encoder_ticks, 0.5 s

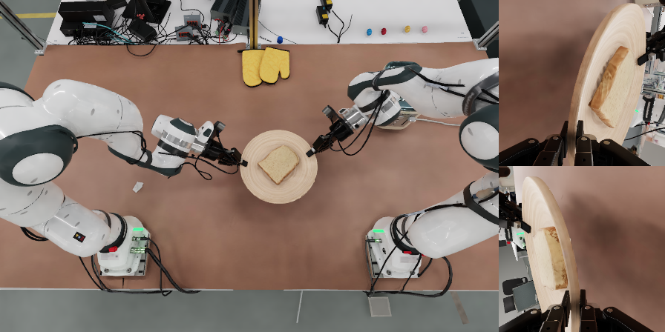R joints 26 11 -7 -142 65 111 -57, 295 -211 135, -45 72 -53, 20 -50 -84, 15. L joints -29 12 -18 -143 -103 136 56, 255 52 127, -21 -83 -53, -3 -53 85, 12. Camera -89 12 1047, 34 2 -94, 1 -100 -2
2342,2173,1967,429,2786,3317,1398,15,1715,2188,1844,419,876,3595,2685,12

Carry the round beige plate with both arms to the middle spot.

2364,2304,2004,596,2816,3296,1471,0,1786,2160,1908,382,999,3522,2641,0
